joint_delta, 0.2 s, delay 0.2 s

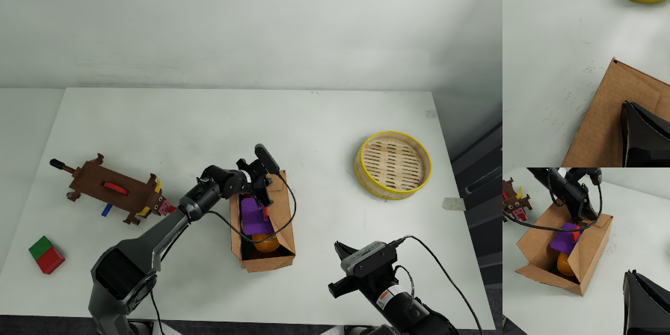R joints 28 38 -47 2 50 -2, 187 -193 284, 71 40 -58, 49 -87 -1, 0. L joints -36 112 -93 -17 41 30, 393 -46 142, 33 -49 -80, -84 -55 -1, 0. Camera 62 -21 943, 42 2 -91, 2 -100 -2

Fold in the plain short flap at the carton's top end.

R512502505481496516500 L498483507499514498500
